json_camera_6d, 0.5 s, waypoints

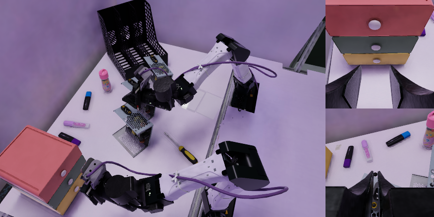R -145 -42 947, -91 -27 31, 41 -57 71, 5. L -237 229 757, -89 -22 39, 42 -73 55, 38. Camera 942, 0 -60 -80
{"right": {"position": [-0.145, -0.042, 0.947], "rotation": [0.010, -0.774, -0.633, 0.411, -0.574, 0.708], "gripper": 0.005}, "left": {"position": [-0.237, 0.229, 0.757], "rotation": [-0.169, -0.652, -0.739, 0.416, -0.727, 0.547], "gripper": 0.038}}

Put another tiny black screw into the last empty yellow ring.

{"right": {"position": [-0.151, -0.029, 0.969], "rotation": [-0.002, -0.767, -0.642, 0.474, -0.566, 0.675], "gripper": 0.000}, "left": {"position": [-0.237, 0.228, 0.757], "rotation": [-0.177, -0.651, -0.738, 0.411, -0.731, 0.545], "gripper": 0.038}}
